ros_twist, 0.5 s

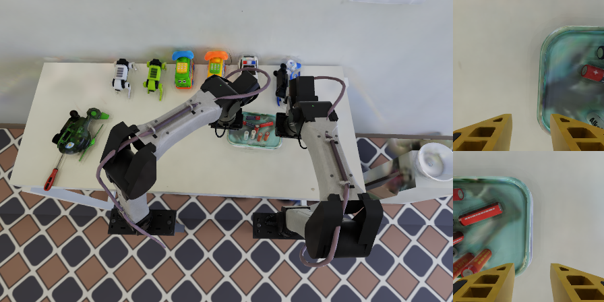R 282 -219 131, 28 -2 -96, -6 -100 0, 26. L 306 -27 120, 23 1 -97, -5 -100 -2, 27. Camera -37 -38 855, 32 1 -95, 3 -100 0

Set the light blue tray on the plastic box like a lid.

right_twist: {linear: {x: -0.004, y: -0.001, z: 0.022}, angular: {x: 0.01, y: 0.00, z: 0.00}}
right_gripper: {position: 0.027}
left_twist: {linear: {x: -0.003, y: 0.000, z: 0.021}, angular: {x: 0.01, y: 0.00, z: 0.00}}
left_gripper: {position: 0.027}
